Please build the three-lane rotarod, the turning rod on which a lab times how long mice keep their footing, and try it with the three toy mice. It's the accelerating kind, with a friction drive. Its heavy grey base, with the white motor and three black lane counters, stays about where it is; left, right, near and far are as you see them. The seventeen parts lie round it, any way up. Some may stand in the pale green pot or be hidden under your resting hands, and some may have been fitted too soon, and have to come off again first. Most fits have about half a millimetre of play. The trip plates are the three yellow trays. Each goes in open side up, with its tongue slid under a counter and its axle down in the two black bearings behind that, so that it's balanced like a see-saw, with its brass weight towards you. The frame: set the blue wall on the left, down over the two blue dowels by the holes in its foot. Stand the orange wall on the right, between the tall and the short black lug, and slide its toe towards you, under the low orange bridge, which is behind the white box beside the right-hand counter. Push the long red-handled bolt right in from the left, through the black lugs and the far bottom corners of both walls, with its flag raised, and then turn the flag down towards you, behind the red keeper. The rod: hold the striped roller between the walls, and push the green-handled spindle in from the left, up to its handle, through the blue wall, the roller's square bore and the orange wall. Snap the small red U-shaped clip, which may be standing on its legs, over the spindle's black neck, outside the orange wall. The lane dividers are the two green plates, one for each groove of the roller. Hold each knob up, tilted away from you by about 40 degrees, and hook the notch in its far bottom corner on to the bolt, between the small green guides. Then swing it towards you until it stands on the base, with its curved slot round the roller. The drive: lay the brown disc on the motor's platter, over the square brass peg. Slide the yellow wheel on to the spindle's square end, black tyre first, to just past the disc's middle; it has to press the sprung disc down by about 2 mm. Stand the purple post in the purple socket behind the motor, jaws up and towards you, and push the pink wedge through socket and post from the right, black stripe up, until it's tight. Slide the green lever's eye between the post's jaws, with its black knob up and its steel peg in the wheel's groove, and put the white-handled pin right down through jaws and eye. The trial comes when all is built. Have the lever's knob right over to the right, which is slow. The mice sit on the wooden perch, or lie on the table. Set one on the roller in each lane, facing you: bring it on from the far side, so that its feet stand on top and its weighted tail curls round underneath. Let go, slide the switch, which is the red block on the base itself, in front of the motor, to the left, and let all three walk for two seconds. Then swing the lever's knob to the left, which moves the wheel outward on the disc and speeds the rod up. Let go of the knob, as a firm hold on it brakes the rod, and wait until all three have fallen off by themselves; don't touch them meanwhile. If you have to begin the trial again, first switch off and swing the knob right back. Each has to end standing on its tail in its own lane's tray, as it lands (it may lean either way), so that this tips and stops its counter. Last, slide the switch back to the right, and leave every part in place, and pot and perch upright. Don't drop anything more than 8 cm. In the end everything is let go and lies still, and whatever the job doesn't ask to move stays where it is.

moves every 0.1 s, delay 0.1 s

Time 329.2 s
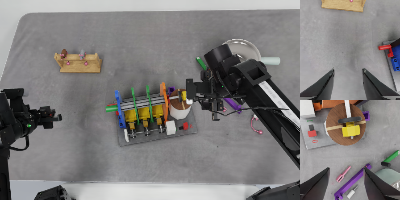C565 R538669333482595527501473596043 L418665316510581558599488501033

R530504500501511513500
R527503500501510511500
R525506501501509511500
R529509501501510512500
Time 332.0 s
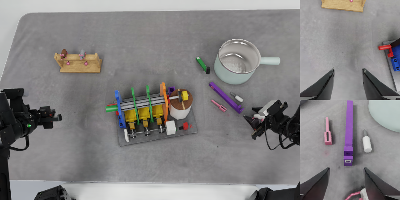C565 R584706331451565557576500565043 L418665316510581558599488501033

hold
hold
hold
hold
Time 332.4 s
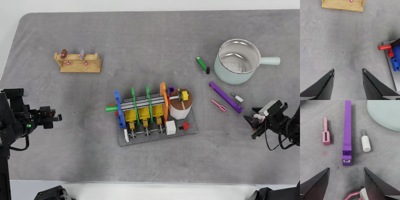C565 R584706331451565558576500565043 L418665316510581558599488501033

R495507504500500501487
R492512508500500501487
R492511509500500500492
R495508509
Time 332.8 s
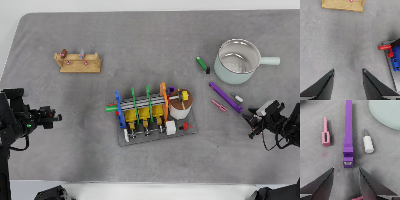C565 R582709332449564558576502565031 L418665316510581558599488501033

R497508508
R497508506
R498505504
R499504504
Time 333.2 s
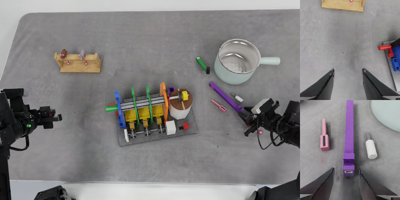C565 R580711335449564558576502565031 L418665316510581558599488501033

R498506504
R499506504
R499505504
R499504504
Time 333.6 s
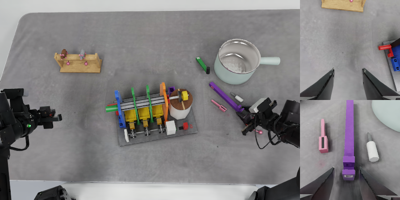C565 R579713336449564558576502565031 L418665316510581558599488501033

R499503503
R500503503
R501503502
R502502501
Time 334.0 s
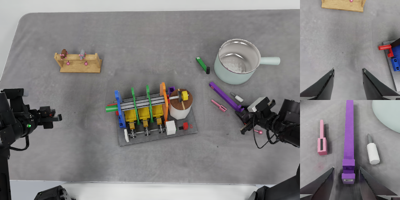C565 R578713337449564558576502565031 L418665316510581558599488501033

R502501501500501499470
R502501501500501499470
R501501500500501499483
R501501500500500499487
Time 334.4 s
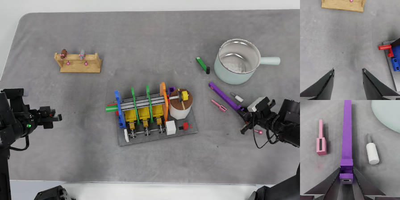C565 R578713337449564558576502565014 L418665316510581558599488501033

R501502500500500499487
R501501500500500499487
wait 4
R500491500
R499480500
R499476505503494495490
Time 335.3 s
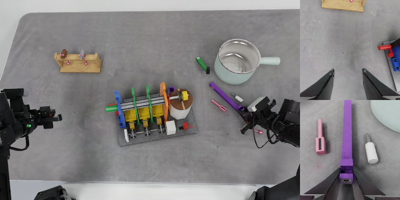C565 R579712337451565558577501564014 L418665316510581558599488501033

R499477511506488491490
R497481513506485487490
R494482513507484486490
R491482513507484486490
